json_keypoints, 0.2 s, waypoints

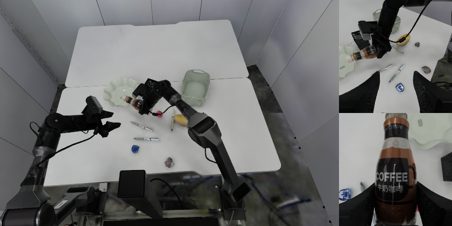R 417 82 124, 9 47 -88, 90 -42 -13, 56. L 253 173 295, 42 -65 -64, -81 -58 5, 53. Camera -124 -49 963, 52 0 -86, -2 -100 -1
{"right": {"points": [405.6, 25.3, 228.7, 382.9, 98.1, 128.6, 450.7, 66.0, 118.5]}, "left": {"points": [203.0, 250.1, 371.8, 223.6, 151.3, 297.1, 283.3, 193.8, 293.5]}}

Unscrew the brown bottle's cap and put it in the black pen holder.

{"right": {"points": [418.0, 4.0, 235.6, 412.0, 72.4, 135.7, 445.6, 62.8, 133.2]}, "left": {"points": [242.3, 244.1, 367.7, 258.1, 140.2, 299.6, 320.2, 176.6, 296.6]}}
